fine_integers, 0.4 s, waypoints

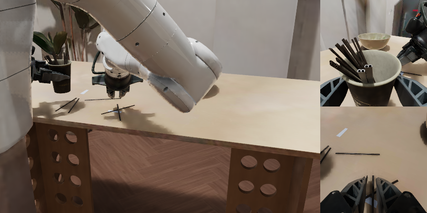R 472 -45 35, 57 31 -76, 48 -88 0, 15. L 433 118 103, 66 -71 -26, -74 -68 0, 63. Camera -513 -510 450, 88 29 -38, 31 -95 0
47229,-4497,3471,-27041,-6897,-10088,1521,43327,11843,10319,19825,-8729,15258,6288

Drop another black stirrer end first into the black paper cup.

47132,-4537,2395,-27202,-6982,-9871,1614,43329,11837,10312,19828,-8729,15253,5636
